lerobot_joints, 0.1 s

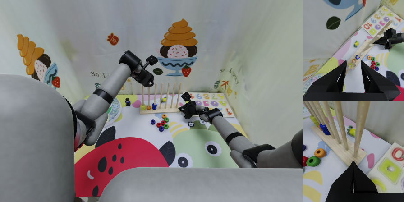R joints -9 13 -11 -67 -7 9 -39, 617 -114 23, 55 58 -60, 72 -69 0, 0. L joints -28 17 -22 -96 -5 66 -44, 638 78 217, 40 -40 -82, -71 -70 0, 39. Torso joints 690. Base. Camera 64 58 674, 69 1 -72, 1 -100 0
{"right_j1.pos": -9.4, "right_j2.pos": 12.6, "right_j3.pos": -11.0, "right_j4.pos": -67.2, "right_j5.pos": -7.2, "right_j6.pos": 9.1, "right_j7.pos": -38.9, "right_grip.pos": 0, "left_j1.pos": -27.8, "left_j2.pos": 16.8, "left_j3.pos": -22.1, "left_j4.pos": -96.2, "left_j5.pos": -4.9, "left_j6.pos": 65.7, "left_j7.pos": -43.7, "left_grip.pos": 44, "t1.pos": 690.0, "forward.pos": 0.0, "left.pos": 0.0, "turn_left.pos": 0.0}

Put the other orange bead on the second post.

{"right_j1.pos": -9.8, "right_j2.pos": 12.6, "right_j3.pos": -11.1, "right_j4.pos": -66.8, "right_j5.pos": -7.5, "right_j6.pos": 9.6, "right_j7.pos": -39.3, "right_grip.pos": 0, "left_j1.pos": -27.7, "left_j2.pos": 16.9, "left_j3.pos": -22.2, "left_j4.pos": -97.2, "left_j5.pos": -4.9, "left_j6.pos": 66.7, "left_j7.pos": -43.7, "left_grip.pos": 45, "t1.pos": 690.0, "forward.pos": 0.0, "left.pos": 0.0, "turn_left.pos": 0.0}
